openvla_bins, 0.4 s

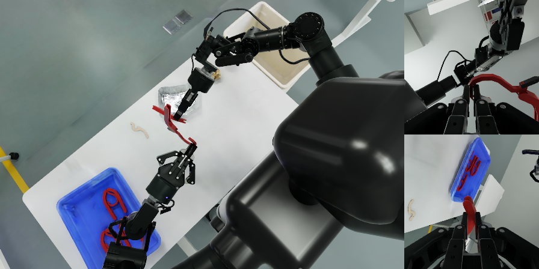R -80 -63 831, -55 76 35, -11 35 -93, 13. L -29 38 710, 57 -81 15, -78 -59 -22, 7. Camera 1121, 0 -26 -96

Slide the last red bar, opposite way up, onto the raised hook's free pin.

111 133 97 74 138 149 0 128 128 128 128 128 128 0
